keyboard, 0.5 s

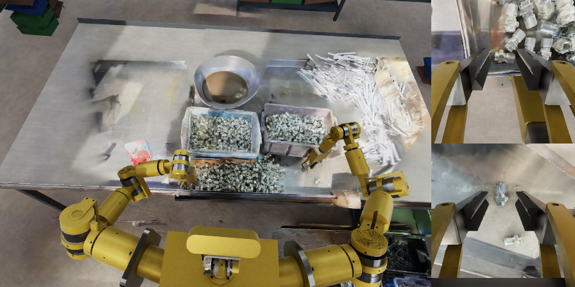R 520 1287 569, -1 100 1, 93 0 36, 39. L -126 1282 457, 1 100 0, 100 -1 -8, 35. Camera 1313, 1 87 49, 100 -1 0

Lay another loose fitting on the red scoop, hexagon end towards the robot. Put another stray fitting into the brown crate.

R> a1 f7 L> f10
